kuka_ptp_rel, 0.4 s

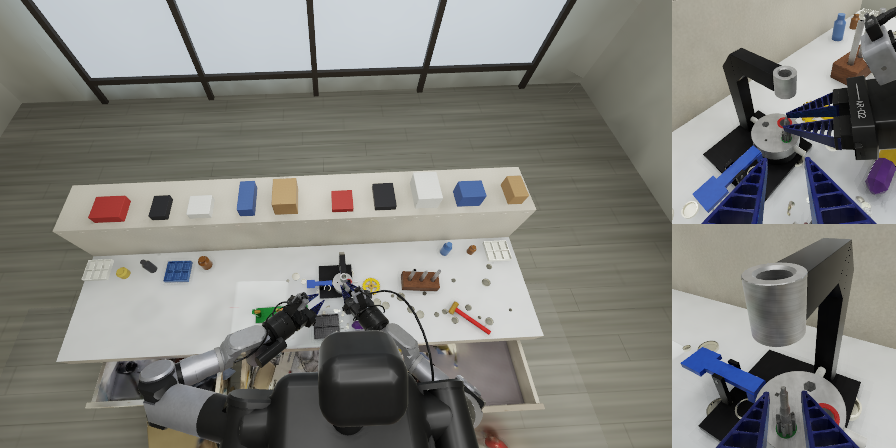R joints -9 -28 41 -100 37 14 -30, 435 -32 97, 83 50 -24, 51 -86 -2, 25. L joints -25 72 -58 -129 -21 19 16, 361 65 187, 61 -70 -38, -76 -65 0, 30. Camera 31 19 1317, 49 -2 -87, -5 -100 0

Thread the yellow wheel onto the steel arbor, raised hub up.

R: PTP_REL {A1 8.07, A2 -3.87, A3 -1.68, A4 -7.80, A5 1.19, A6 0.88, A7 0.00}
R: GRIP(56.4)
L: GRIP(29.8)
